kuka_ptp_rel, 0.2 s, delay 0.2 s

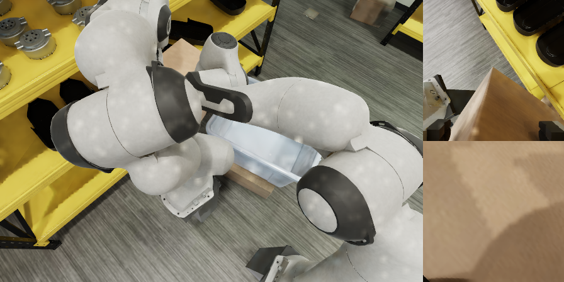R joints 55 22 19 -105 9 137 49, 184 401 677, -16 25 -96, 86 -44 -25, 76. L joints 30 -30 28 -148 26 105 -59, 141 568 723, -29 -5 -95, 53 82 -21, 76. Camera -146 26 1377, 31 29 -91, 68 -73 0

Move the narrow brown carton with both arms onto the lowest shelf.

R: PTP_REL {A1 -2.94, A2 4.47, A3 3.81, A4 0.40, A5 2.73, A6 0.72, A7 -0.99}
R: GRIP(75.9)
L: PTP_REL {A1 -0.04, A2 6.87, A3 -0.10, A4 -0.18, A5 1.98, A6 2.01, A7 -0.93}
L: GRIP(75.5)
